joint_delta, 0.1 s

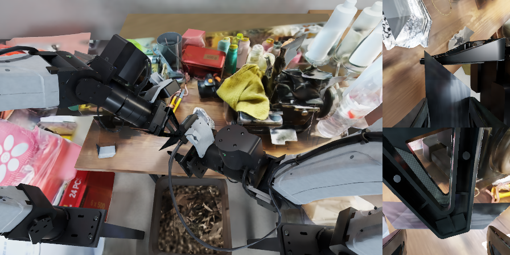R joints 59 97 21 55 -1 0, 199 30 79, 46 81 -37, 87 -50 0, 71. L joints -36 84 52 -32 34 -20, 207 42 120, -4 -67 -74, -39 -68 62, 36. Camera -14 -29 515, 51 7 -86, 7 -100 -4

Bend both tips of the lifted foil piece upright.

R493471539431493498501 L500500500500500500496
